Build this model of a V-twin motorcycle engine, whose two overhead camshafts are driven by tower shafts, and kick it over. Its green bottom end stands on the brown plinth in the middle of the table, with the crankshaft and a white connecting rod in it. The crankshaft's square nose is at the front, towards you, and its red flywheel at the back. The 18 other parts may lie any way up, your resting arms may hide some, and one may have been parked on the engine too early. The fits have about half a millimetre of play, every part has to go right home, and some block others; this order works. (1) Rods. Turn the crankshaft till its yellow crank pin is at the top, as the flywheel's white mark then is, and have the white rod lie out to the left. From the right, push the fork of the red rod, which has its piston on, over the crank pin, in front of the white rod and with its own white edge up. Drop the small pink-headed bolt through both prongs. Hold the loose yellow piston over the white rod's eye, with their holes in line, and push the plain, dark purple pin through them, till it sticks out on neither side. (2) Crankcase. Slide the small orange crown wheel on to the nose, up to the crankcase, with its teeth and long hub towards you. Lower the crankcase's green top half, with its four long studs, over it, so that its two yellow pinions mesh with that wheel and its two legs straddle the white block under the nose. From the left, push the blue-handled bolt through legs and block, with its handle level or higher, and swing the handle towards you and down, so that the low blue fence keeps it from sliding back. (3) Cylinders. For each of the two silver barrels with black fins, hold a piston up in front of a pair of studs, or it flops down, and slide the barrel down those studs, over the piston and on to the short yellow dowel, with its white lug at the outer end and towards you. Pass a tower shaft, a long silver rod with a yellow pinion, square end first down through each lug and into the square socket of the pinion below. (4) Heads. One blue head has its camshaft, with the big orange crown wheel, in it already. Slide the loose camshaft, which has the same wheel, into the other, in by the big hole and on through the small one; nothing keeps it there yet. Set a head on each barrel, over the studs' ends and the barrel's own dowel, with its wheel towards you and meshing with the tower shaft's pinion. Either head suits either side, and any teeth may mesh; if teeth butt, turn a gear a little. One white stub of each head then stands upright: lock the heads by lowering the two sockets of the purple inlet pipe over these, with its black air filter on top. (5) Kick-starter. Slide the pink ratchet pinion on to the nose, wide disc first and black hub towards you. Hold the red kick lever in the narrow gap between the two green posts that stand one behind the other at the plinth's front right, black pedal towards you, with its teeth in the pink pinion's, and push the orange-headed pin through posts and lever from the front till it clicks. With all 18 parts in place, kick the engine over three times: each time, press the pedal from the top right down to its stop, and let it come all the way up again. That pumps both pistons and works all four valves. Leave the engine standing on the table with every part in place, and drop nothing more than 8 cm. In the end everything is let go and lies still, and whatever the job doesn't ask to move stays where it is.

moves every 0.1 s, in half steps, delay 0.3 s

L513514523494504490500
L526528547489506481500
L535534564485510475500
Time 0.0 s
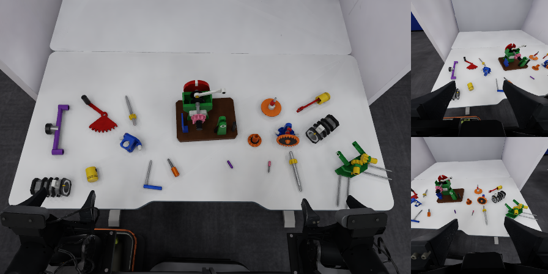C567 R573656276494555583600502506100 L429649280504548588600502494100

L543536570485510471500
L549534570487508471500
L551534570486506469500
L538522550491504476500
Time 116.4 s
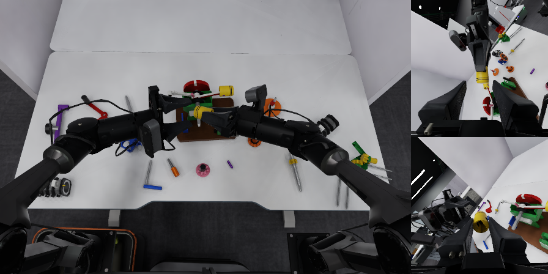C567 R504645327410523538543566562032 L495643325591520536500587450055

R498494500
R498494500
R498494498
R498496498
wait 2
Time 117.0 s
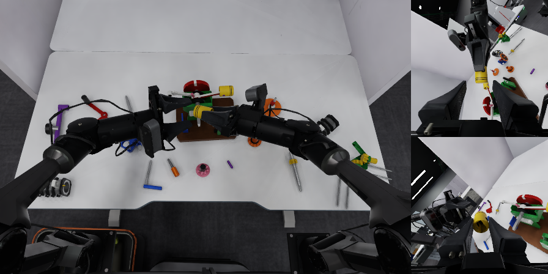C567 R504645327410522538543566562032 L495643325591520536500587450055

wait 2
L510506506
L518510507500498498500
L520512509500498498500
L513510511
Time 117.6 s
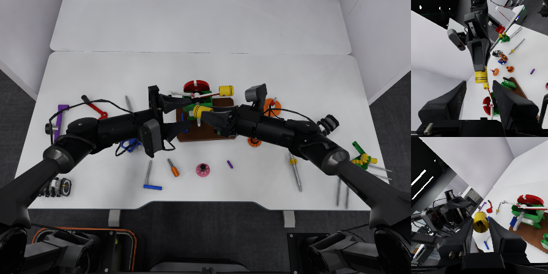C567 R504645326410522538542566562032 L496643325591520536501587450055

L509512512
L511512512500496502500
L513512511
L507510512
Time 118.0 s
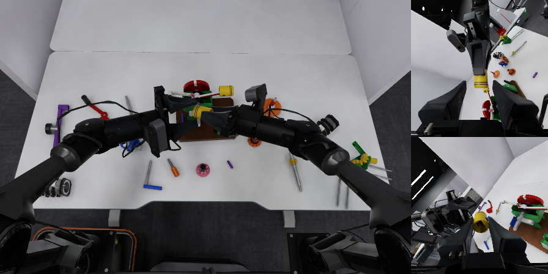C567 R504645326410522538542566562032 L499644325592518536503586449055

L507510512
L509510512
L506508510
L502508508
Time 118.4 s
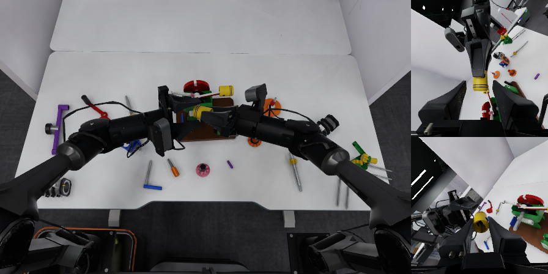C567 R504645326410522538542566562032 L501645326592518536503586449055

L498506506
L498508506
L498508506
L498508506
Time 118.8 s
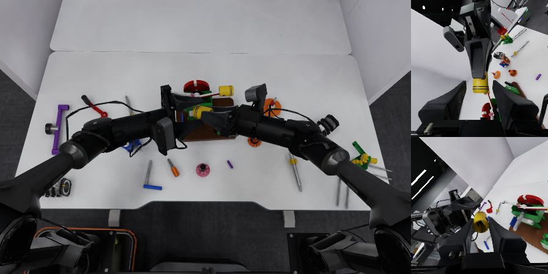C567 R504645326410522538542566562032 L502645327592518536504586449055

L498504504
hold
hold
L500500500500500500460
L500500500500500498460
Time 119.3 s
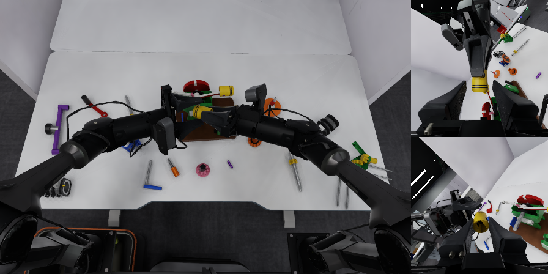C567 R504645326410522538542566562032 L502646327591519537503586449055

L500500500500500498460
L500500500500502500469
L500500500500502500469
L500500500498500498469
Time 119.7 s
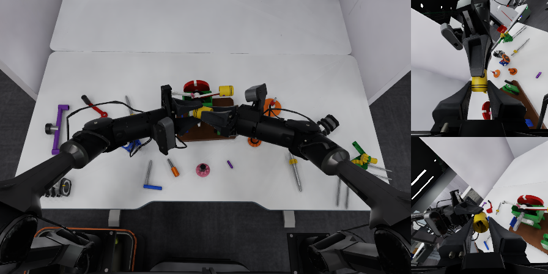C567 R504644326410522538542566563032 L502646328591519537503586450031

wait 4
R500500500498500502514
R500500500498500502514
R500500500498500502511
hold
hold
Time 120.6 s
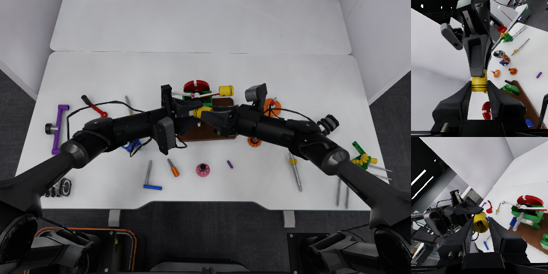C567 R504644327410522538542566562043 L502646328591519537503586449031

hold
hold
R502504500
R500504500
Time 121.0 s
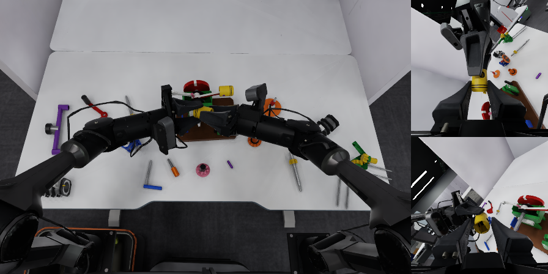C567 R504644326410521538542566562044 L502646328591519537503586449031

hold
R500504500
R502504500
R500504500
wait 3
R512500495 L477516513506494508490
R526496491 L455532526511486514490
R533492486 L438544537513480519490
R525490487 L451536528509484516490
R517486489502502496500 L450538532509482518490
R514484491504506492500 L442540535511480519490
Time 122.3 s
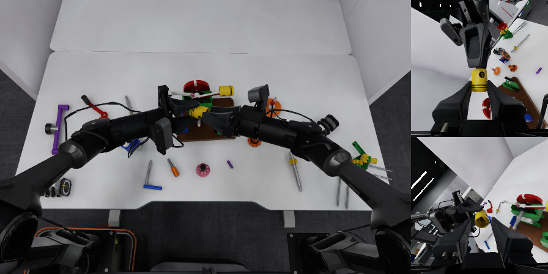C567 R506644326410521538542567561044 L497649330588521542501588453032

R516482495504512490500 L430548541513476521490
R506494506505518484500 L426550546511474523490
R495504514505522478500 L426552546511474525490
R489508523507524476500 L428554546509476526490
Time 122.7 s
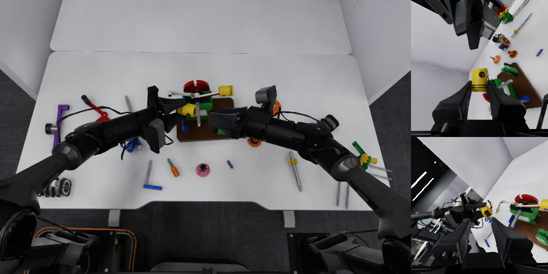C567 R509642324411522540544566561044 L489655335582525552498591459032

R489514531507526476486 L426556546509476526490
R490518537507528474486 L426556548509476528490
R488522539505528474493 L430556547509478528490
R486540545501530470500 L438552551509480528490
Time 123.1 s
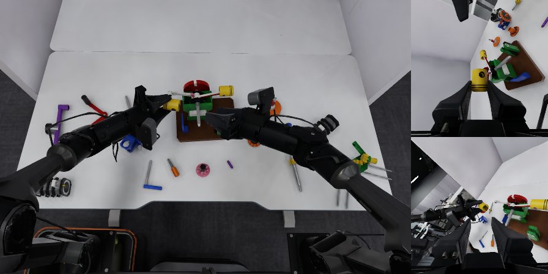C567 R507644326420532550559558556038 L478661343571530564491594466032

R486556549498534468500 L449548555509480528490
R486568551498536464500 L463538556507484524490
R488574549500536462500 L475522555507486520490
R490574545500534462500 L490512543505492514490
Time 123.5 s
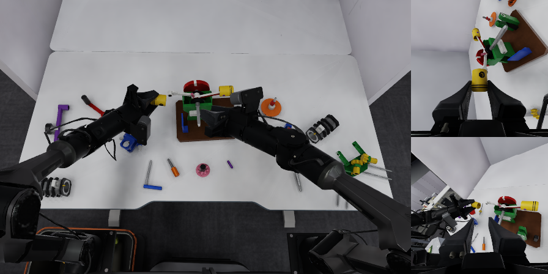C567 R504651331434544560574547547031 L468669350559534573482594471031

R492574540502534462500 L499508530502494510490
R497546528503524474500 L507508516500498508490
R499546520505524474500 L514508509
R497552518507526470500 L518510507
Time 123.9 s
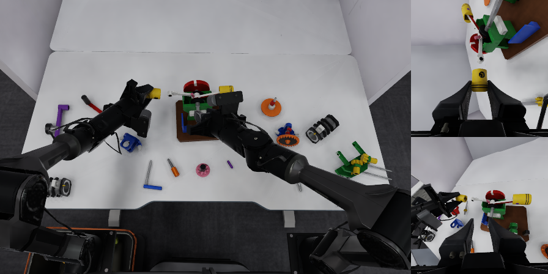C567 R501666337456558569590530532031 L465671358551536578476593473032

R496558510508530464500 L518510505
R500556502510530461500 L512508505
R504532500509524474500 L508506504
R506514494513520477500 L504506504
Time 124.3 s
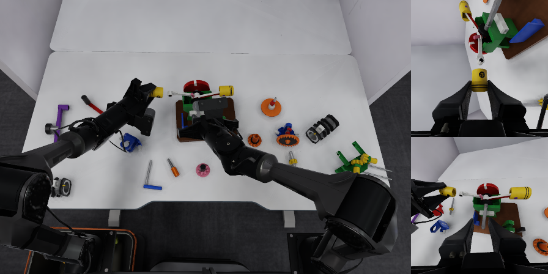C567 R499676339475563573597512522031 L467672358550536578475593473032

R503504488515520477500 L504506504
R504504496513516481500 L504506504
R502504508511512487500 L504504504
R503502520508508494500 L504504502
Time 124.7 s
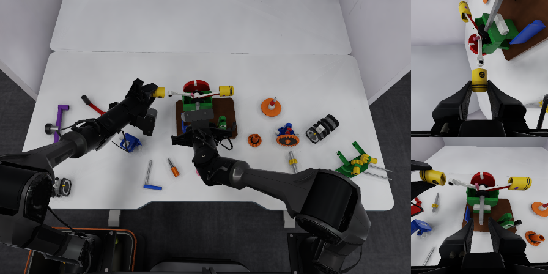C567 R499683336493563578599495513031 L467672358550536579475593473032

R505500526508506498500
R505496526508504500500
R505496528506504500500
R501494524506502500500
